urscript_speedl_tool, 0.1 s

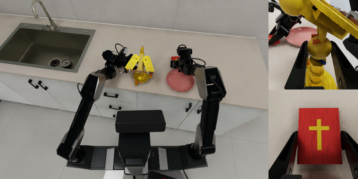R 267 776 658, -1 63 77, 100 1 0, 62. L 22 669 545, 95 -8 -30, -30 0 -95, 36. Camera 798, -2 87 50, 100 2 0

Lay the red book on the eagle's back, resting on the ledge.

speedl(in_tool([0.052, 0.013, -0.206, -0.05, 0.04, 0.02]), a=5) # right
rq_move(206) # right
speedl(in_tool([0.000, 0.000, 0.000, 0.00, 0.00, 0.00]), a=5) # left
rq_move(255) # left
